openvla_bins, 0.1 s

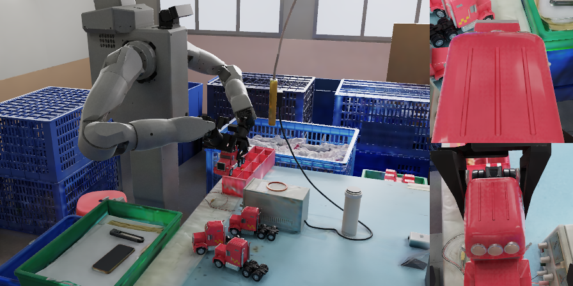R 38 22 1867, 36 40 84, 87 18 -45, 89. L 70 57 1955, -37 78 -50, -89 -15 42, 61. Camera 962, 0 -94 -34

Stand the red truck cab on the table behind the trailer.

127 134 115 128 141 134 254 139 123 142 128 120 125 59
